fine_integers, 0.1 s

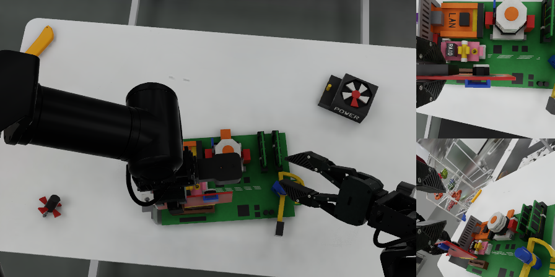R 376 -90 234, 39 81 -43, -83 10 -54, 41. L 325 123 133, -1 -3 -100, -98 -20 1, 19. Camera 128 38 1158, 31 3 -95, 10 -99 0
37599,-9025,23358,-15775,12829,3035,4054,32453,12263,13259,24124,-19662,204,1905

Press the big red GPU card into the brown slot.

37609,-9065,23354,-15785,12839,3017,4212,32575,12558,12398,24061,-19881,174,626
